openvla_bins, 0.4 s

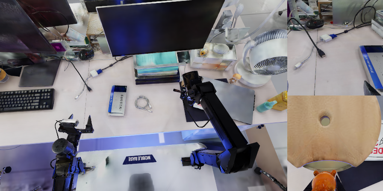R 237 1 813, 16 6 99, 95 27 -17, 18. L -322 110 786, 6 -82 56, 100 4 -4, 87. Camera 890, -2 -40 -91

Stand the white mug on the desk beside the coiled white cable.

90 153 120 128 127 126 0 128 128 128 128 128 128 255
